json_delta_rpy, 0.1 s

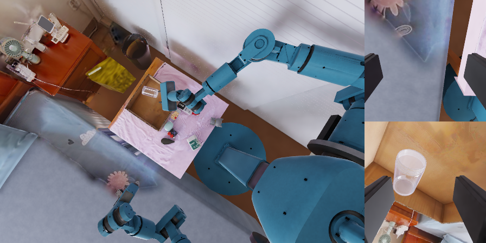R 632 -66 124, 45 12 -88, -61 77 -21, 52. L 467 427 188, 2 0 -100, 3 -100 0, 72. Camera 429 21 1052, 3 -4 -100, -83 -56 0

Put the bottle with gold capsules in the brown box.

{"right": {"position": {"x": -7.9, "y": 0.5, "z": 5.2}, "rotation": {"roll": -1.6, "pitch": 1.0, "yaw": 2.4}, "grip": 0.70}}
